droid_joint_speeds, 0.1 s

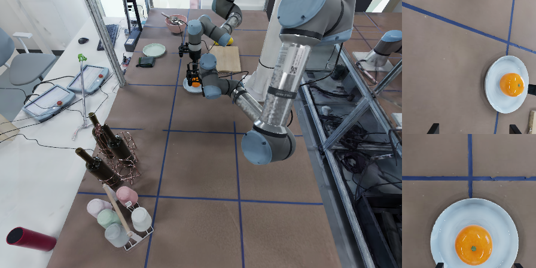R joints 32 -38 86 -99 111 66, 463 -17 120, 0 0 -100, -1 -100 0, 88. L joints -38 -105 -110 -125 -120 -86, 407 186 166, 8 -45 -89, 15 -88 45, 87. Camera 387 1126 1004, 2 -58 -81, -100 -4 0

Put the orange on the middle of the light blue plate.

[0.00, 0.00, 0.00, 0.00, 0.00, 0.00, 0.00, 0.00, 0.00, 0.00, 0.00, 0.00, 0.00, 0.00]
